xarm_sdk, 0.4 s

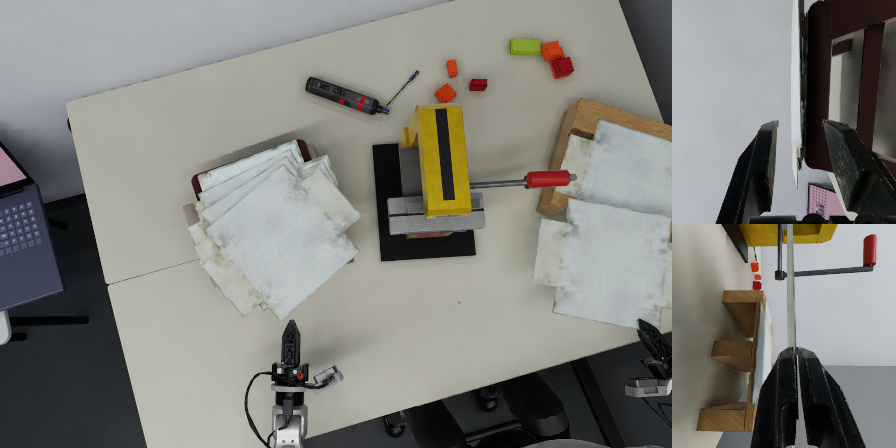R 191 -254 150, 95 31 -3, 3 1 100, 2. L 349 337 157, 96 -28 0, 0 -1 -100, 32. Camera 350 260 1261, 14 -4 -99, -26 -97 0
right.set_servo_cartesian([191.3, -253.8, 149.9, 91.9, 0.2, 107.8])
right.set_gripper_position(22)
left.set_servo_cartesian([349.2, 337.4, 156.8, -89.8, -0.5, -106.2])
left.set_gripper_position(330)

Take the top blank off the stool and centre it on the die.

right.set_servo_cartesian([233.8, -301.9, 137.8, 89.9, 0.0, 103.8])
right.set_gripper_position(0)
left.set_servo_cartesian([349.4, 337.4, 156.9, -89.8, -0.5, -106.2])
left.set_gripper_position(331)
